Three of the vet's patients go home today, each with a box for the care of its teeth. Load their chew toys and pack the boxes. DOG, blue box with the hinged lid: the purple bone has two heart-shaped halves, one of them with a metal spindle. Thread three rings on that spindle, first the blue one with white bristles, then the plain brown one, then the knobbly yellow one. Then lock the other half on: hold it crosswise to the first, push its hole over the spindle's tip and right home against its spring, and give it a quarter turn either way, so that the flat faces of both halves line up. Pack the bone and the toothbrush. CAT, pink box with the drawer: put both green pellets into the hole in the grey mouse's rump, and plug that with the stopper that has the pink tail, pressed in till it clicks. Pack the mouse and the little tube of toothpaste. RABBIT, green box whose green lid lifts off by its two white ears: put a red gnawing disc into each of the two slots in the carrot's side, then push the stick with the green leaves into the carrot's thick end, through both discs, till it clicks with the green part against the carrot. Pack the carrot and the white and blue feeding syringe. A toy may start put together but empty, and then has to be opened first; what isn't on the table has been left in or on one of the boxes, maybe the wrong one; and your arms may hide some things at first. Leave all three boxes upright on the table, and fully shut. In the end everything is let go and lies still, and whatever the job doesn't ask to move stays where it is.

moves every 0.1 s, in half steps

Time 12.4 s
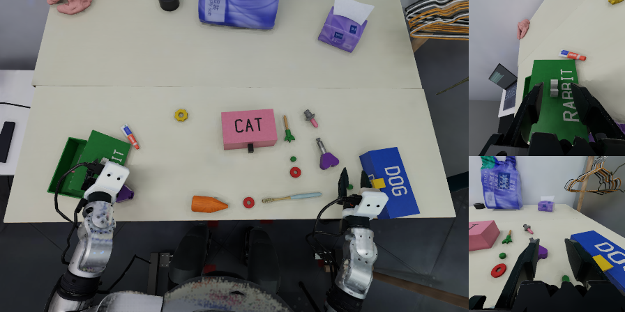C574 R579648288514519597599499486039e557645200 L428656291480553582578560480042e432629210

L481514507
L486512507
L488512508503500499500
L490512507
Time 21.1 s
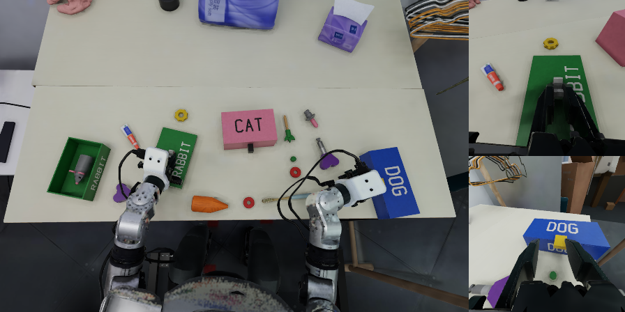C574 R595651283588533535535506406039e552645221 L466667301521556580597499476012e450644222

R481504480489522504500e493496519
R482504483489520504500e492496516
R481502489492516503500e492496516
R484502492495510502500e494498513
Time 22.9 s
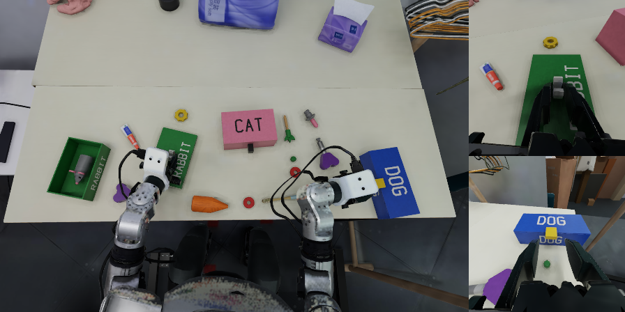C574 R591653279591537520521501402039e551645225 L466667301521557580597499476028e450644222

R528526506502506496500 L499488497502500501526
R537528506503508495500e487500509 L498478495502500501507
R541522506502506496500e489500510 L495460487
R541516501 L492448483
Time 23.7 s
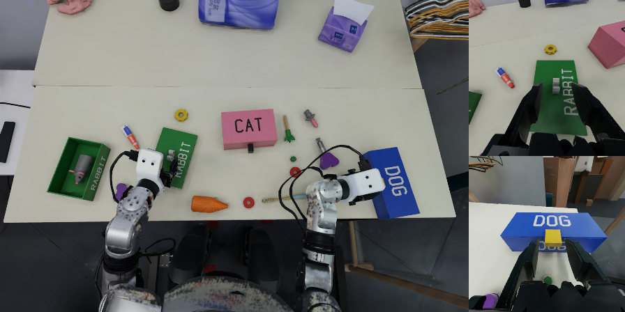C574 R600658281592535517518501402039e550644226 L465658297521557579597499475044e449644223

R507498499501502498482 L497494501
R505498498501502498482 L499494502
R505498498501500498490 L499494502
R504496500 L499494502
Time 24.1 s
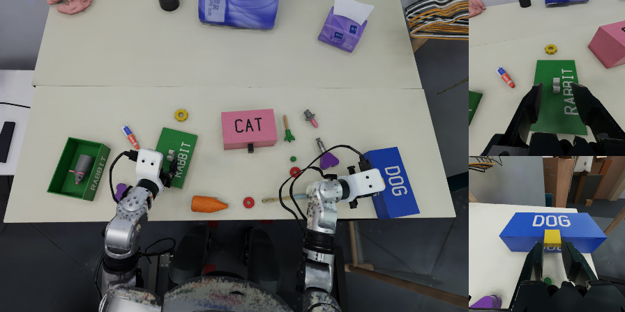C574 R600658281592535517518501402024e551644226 L465658297520557580597499476044e449644223

R504496500 L499494502
L500496500
R503492499501500498500
R503486499502500496500
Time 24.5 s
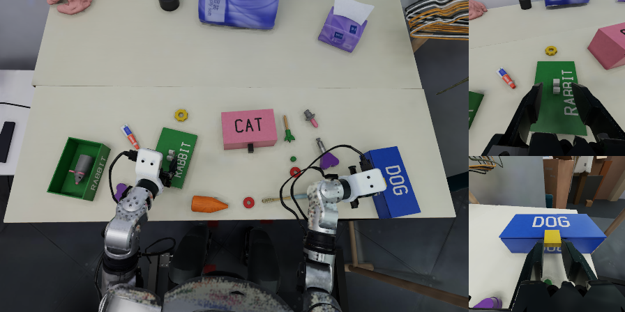C574 R600657281592534517518501402024e551644226 L465658297520556580597500476044e449644223

R507470499502500492500
R509458500501502487500e497498505
R517446501501502483500e501496507
R525438503504502482500
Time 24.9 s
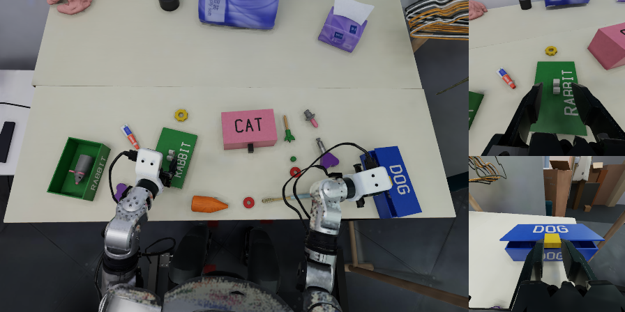C574 R602651282595527517518501402024e552643227 L465658297520556580597500476044e449644223

R535436505505500480500
R541438506505500480500
R545446507504502482500
R549454507504502482500
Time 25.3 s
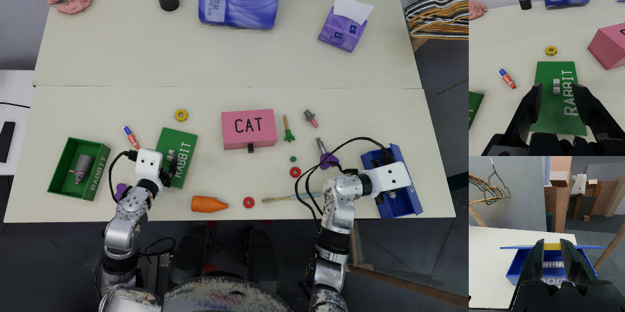C574 R610640283597515518518501402024e556641229 L465658297520556580597500476044e449644223

R552464506501502489500
R554472507501502498500
R550484506497502516500
R544494505494500532500 Le489494499
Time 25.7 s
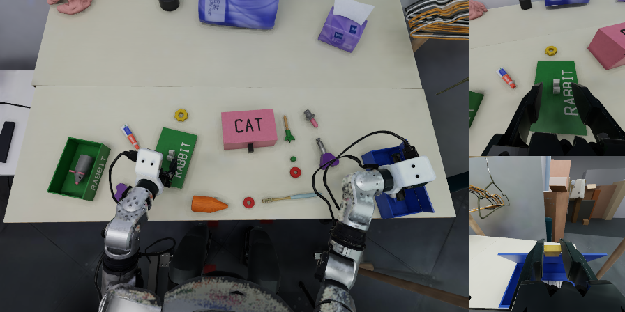C574 R619635284597516518518501402024e561637232 L465658297520556580597500476044e448644223

R538504504492500542500 Le489494499
R536508503493500545500
R536512503492500547500
R531514503491500544500
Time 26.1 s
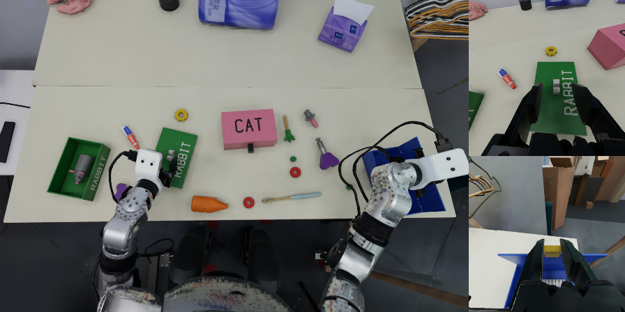C574 R625634286590540516517501402024e565629237 L465657297520556580597500476044e447643223

R522514501494500532500
R515516500495500526500
R513514501495500524500
R513516501493500525500
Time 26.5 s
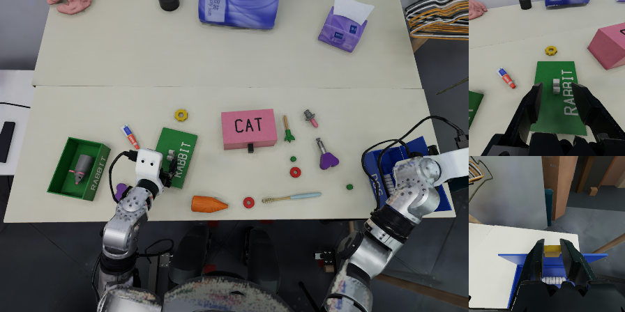C574 R629635286583553515517502401024e568622241 L465658297520556580597499476044e447643223

R513516501494498523500
R506514501494498517500
R506516501494498517500
R506516501495500520500
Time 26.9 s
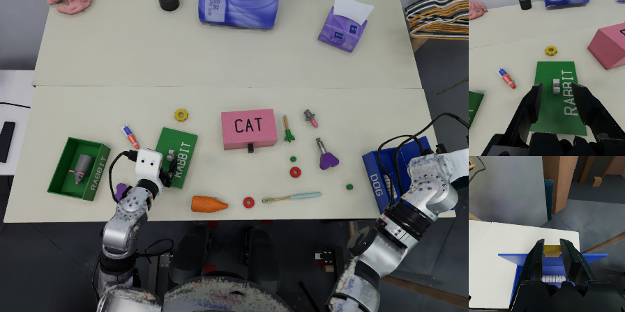C574 R631636286578561515517502401024e570616242 L465658297520556580597500476044e447643223

R504516500495500515500
R501514498496500509500
R496510498
R495510497
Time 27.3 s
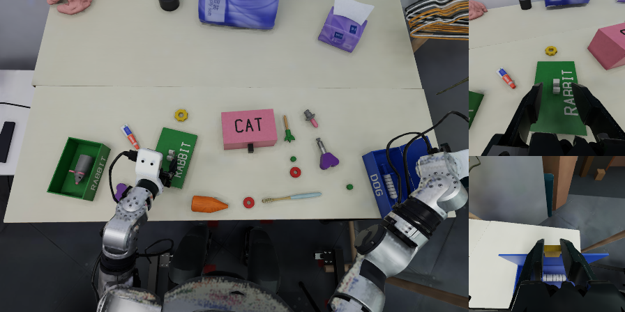C574 R632636287575565514517503401024e571612243 L465658297520556580597500476044e447643223

R495510497
R495510497
R495508497
R496508498
R496508498
R497508501
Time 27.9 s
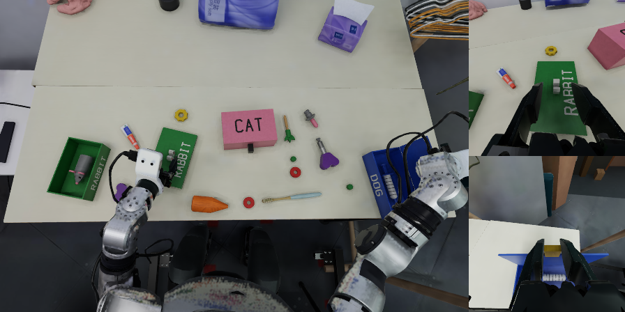C574 R632636286575565514516502401024e571612243 L465658297520556580597500476044e447643223

R497506501
R498506499
R498506499
R497506501
R497506501
R498504499
R498504499
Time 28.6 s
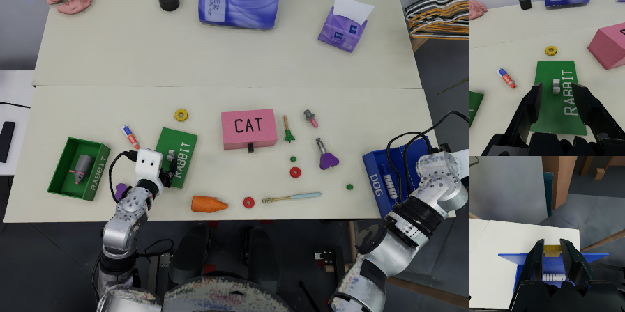C574 R632637286575565514516502401024e571612243 L465658297520556580597500476044e447643223

R498504499
hold
hold
R499500502500500500515
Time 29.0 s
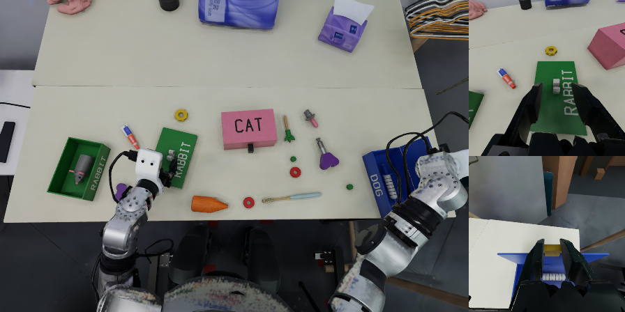C574 R631638286574566513517500401026e571612243 L465658297520556580597500476044e447643223

R500500500500500500515
R498480504506500496509
R489474504505500498500
R476464500
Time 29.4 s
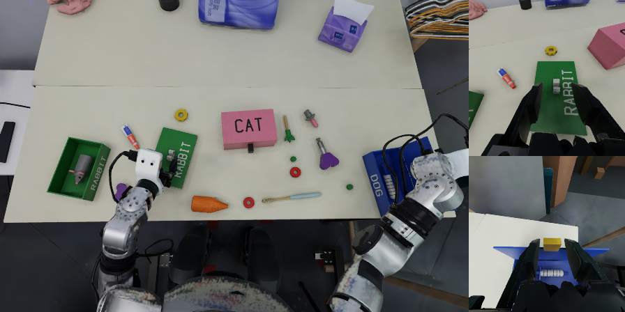C574 R629638285573567512518498402038e571614243 L465658297520556580597500476044e447643223

R469456497
R472460494503492499500
R477470492498484499500
R484488492490474502500
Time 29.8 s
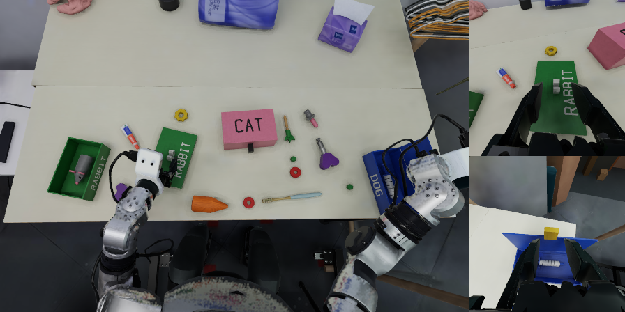C574 R624636284571568515524495403038e570618242 L465658297520556580597500476044e447643223

R487500494488468503500
R487508494485462504500
R490506493487460505500
R489506495487460505500
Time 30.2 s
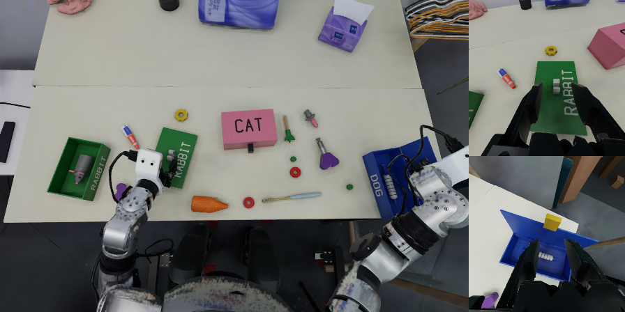C574 R621639282564574522546486412038e572618239 L465658297520556580597500476044e447643223

R488508497484460506500
R486510498484460506496
R486512496482460505500
R485516493482460505494
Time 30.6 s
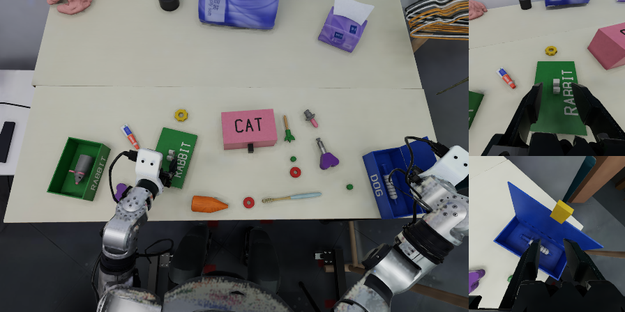C574 R618643280555579527566478429034e577616234 L465658297520556580597500476044e447643223

R485516495482460505500
R485516495483462508500e529458465
R486516496483462508500e528452469
R485520495482462510495
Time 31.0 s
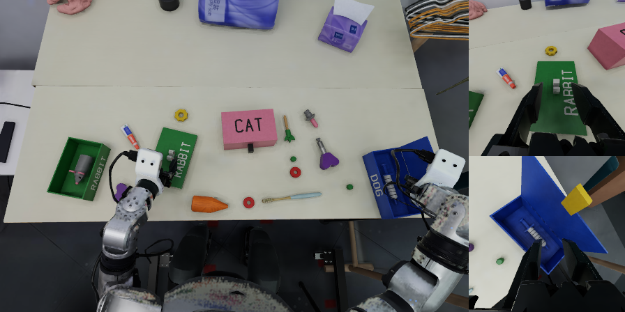C574 R615647277544585528582474450030e581610229 L465658297520556580597500476044e447643223

R482522501483460508495
R490514498485460504494
R495512497486462502500
R496510498486462502500
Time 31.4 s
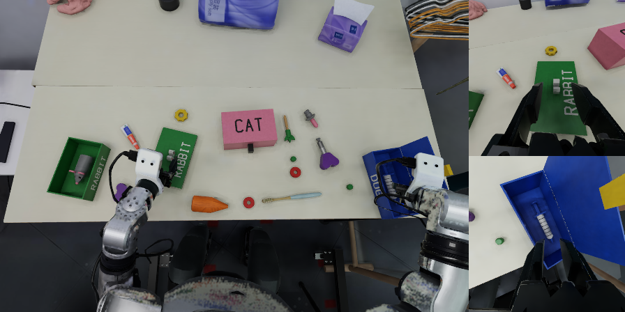C574 R611652276531591526594475475023e583605227 L465658297520556580597500476044e447643223

R500508500488466503500
R507500499491474500500
R511498501494478499500
R513498501492478498500
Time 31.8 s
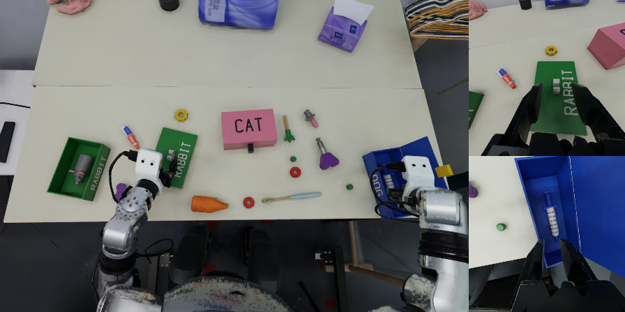C574 R609656274523595522597477495023e583602227 L465658297520556580597500476044e447643223

R516496503492478498500
R519496502492480498500
R514498504494480499500
R513492506499488497500
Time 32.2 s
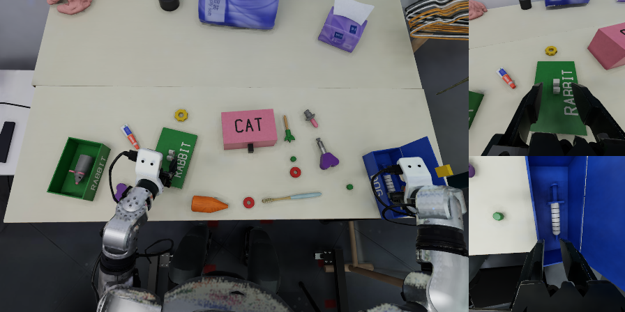C574 R610658273519597516597479508023e582602229 L465658297520556580597500476044e447643223

R512486508503494497500
R510484511508498497500
R511482514508500497500
R512482512508500497500
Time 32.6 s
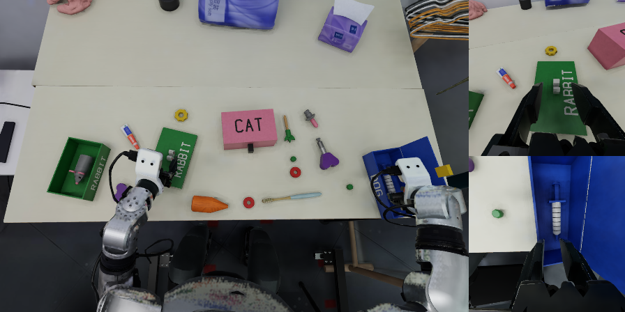C574 R610658273519597516597479510023e582602229 L465658297520556580597500476044e447643223

R512482512508502497500
R507486510507500499500
R506488507
R502494505
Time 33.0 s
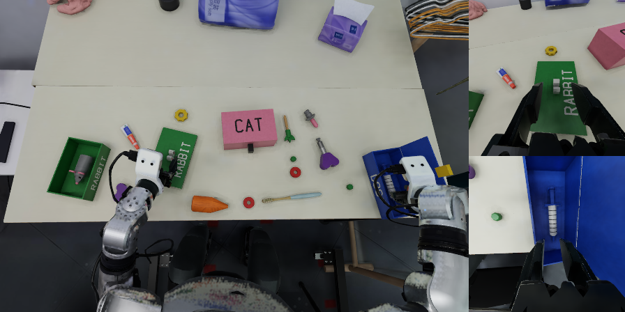C574 R611656274520596519597478509023e582601229 L465658297520556580597500476044e447643223

R501496503
hold
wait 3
R503508503499502497500
R506516507
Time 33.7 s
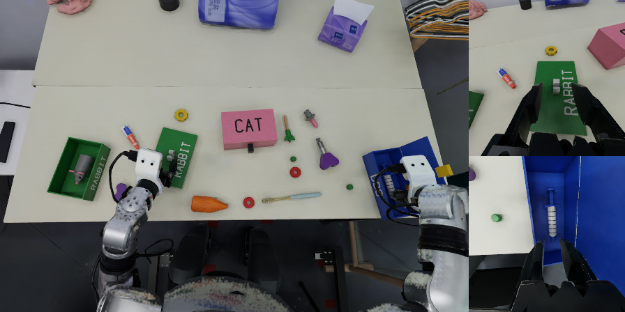C574 R611656274520596519597478509023e582601229 L465658297520556580597500476044e447643223

R513532510497504497500
R513540510
R514534504
R513530500
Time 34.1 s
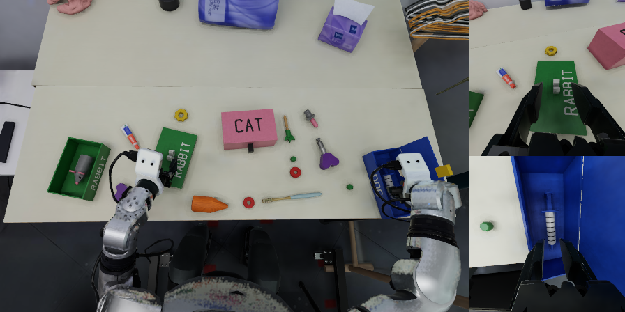C574 R613662277521596520597477507023e580605234 L465658297520556580597500476044e447643223

R511532496
R509532495
R508526493
R505524494
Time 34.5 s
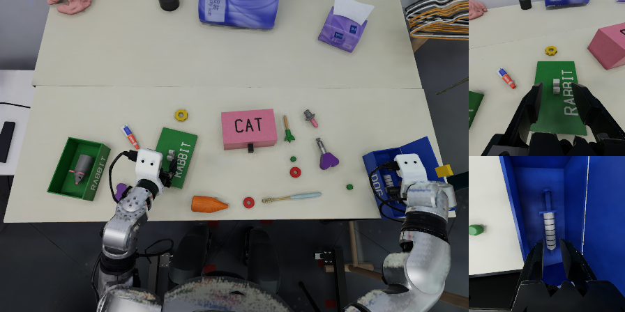C574 R614665278522596520597477507023e578607236 L465658297520556580597500476044e447643223

R504524495
R504524495
R505520494
R505516494
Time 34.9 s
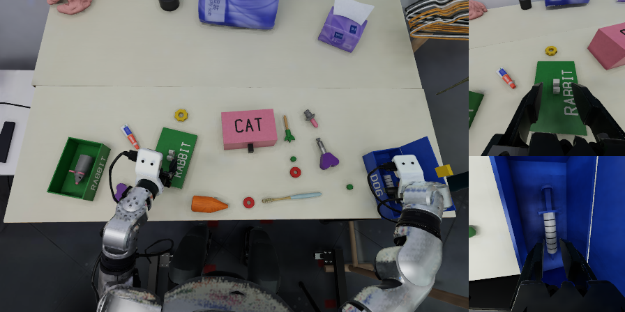C574 R615668278521596520597477507023e576609238 L465658297520556580597500476044e447643223

R503512495
R501508494
R501506494
R500506496
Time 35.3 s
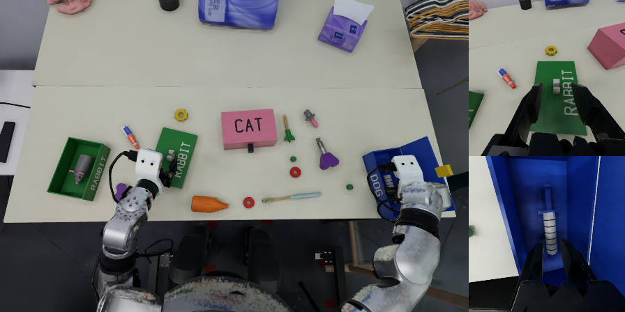C574 R615669278521596519597477507023e576609238 L465658297520556580597500476044e447643223

R501506494496500498476
R500504496496500498476
R499504497498498499484
R499504497498500499484
